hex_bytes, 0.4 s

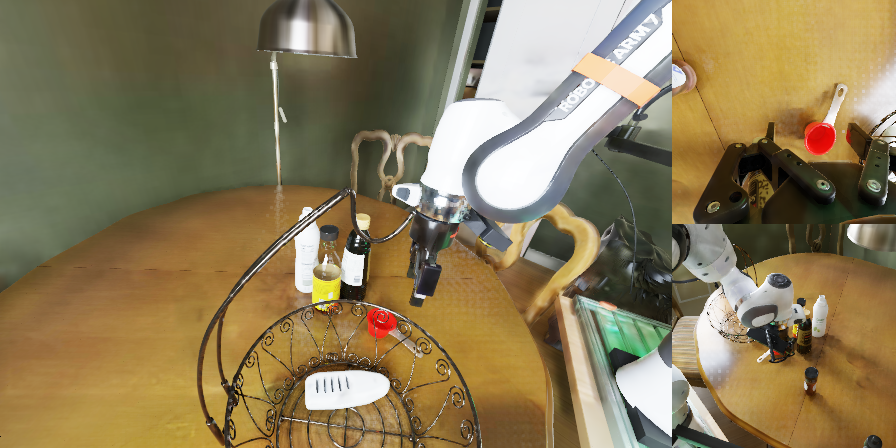R 175 368 400, -8 99 -7, -17 -8 -98, 81. Camera 461, 3 50 87, 100 -6 0

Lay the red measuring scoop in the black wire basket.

7A682D7FB85485AB8314E
